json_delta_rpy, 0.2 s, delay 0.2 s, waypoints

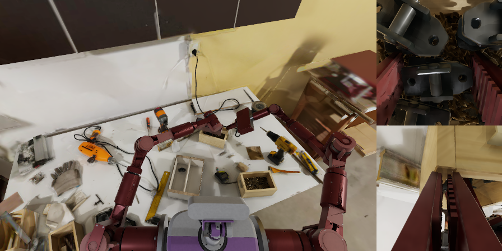R 662 -174 104, 7 74 -67, -100 10 1, 3. L 657 -53 56, 33 -11 -94, -34 -94 -1, 40. Camera -104 72 1037, 64 1 -77, 2 -100 0

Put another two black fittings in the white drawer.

{"right": {"position": {"x": -0.1, "y": -0.1, "z": 0.0}}, "left": {"position": {"x": -2.9, "y": 0.1, "z": 32.8}, "rotation": {"roll": -0.2, "pitch": -0.3, "yaw": 0.1}, "grip": 0.00}}
